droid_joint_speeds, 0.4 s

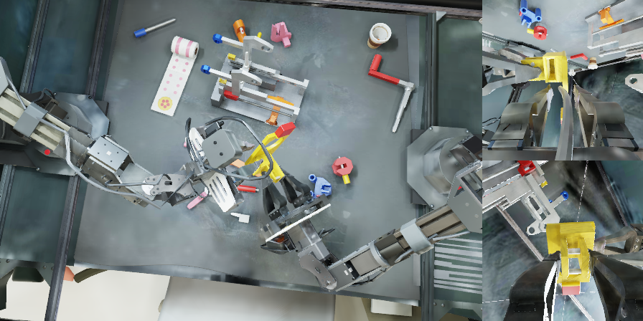R joints 39 23 15 -82 90 -21, -80 -32 198, 81 57 -10, -45 74 50, 26. L joints -26 -1 20 66 52 -98, -55 8 232, 44 -74 -50, 83 55 -9, 24. Camera -196 22 919, 19 1 -98, 9 -100 1

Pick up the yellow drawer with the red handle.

[-0.01, 0.01, 0.01, -0.01, 0.00, 0.01, 1.00, 0.00, 0.00, 0.00, 0.00, 0.00, 0.00, 0.59]
